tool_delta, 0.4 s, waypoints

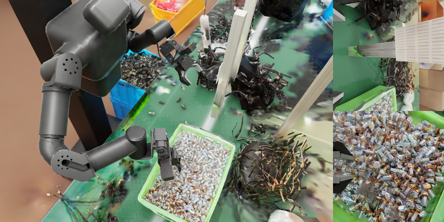R 32 1022 463, 27 96 -12, -96 25 -13, 28. L 152 910 889, 67 59 -45, -56 0 -83, 107. Camera 1133, 0 79 61, 100 0 0

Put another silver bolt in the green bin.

R500507487501500493501
